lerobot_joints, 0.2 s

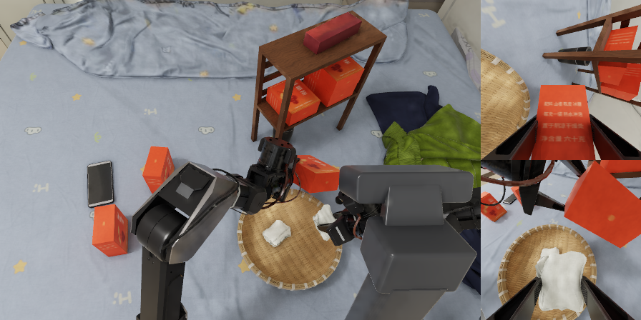R joints 61 97 -59 11 -23 14, 252 -39 196, 36 34 -87, 58 -81 -8, 42. L joints -40 104 -61 -20 4 -92, 390 25 202, 57 -55 -61, 61 -21 77, 49. Camera 0 194 876, 53 -4 -85, -4 -100 2
{"right_j1.pos": 60.6, "right_j2.pos": 96.9, "right_j3.pos": -59.3, "right_j4.pos": 11.1, "right_j5.pos": -22.5, "right_j6.pos": 14.3, "right_grip.pos": 45, "left_j1.pos": -40.1, "left_j2.pos": 103.6, "left_j3.pos": -60.7, "left_j4.pos": -19.9, "left_j5.pos": 3.6, "left_j6.pos": -91.9, "left_grip.pos": 52}

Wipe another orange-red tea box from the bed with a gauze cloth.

{"right_j1.pos": 57.3, "right_j2.pos": 106.7, "right_j3.pos": -70.7, "right_j4.pos": 23.3, "right_j5.pos": -20.5, "right_j6.pos": 15.1, "right_grip.pos": 0, "left_j1.pos": -36.7, "left_j2.pos": 108.2, "left_j3.pos": -79.3, "left_j4.pos": -0.6, "left_j5.pos": -1.5, "left_j6.pos": -83.6, "left_grip.pos": 7}
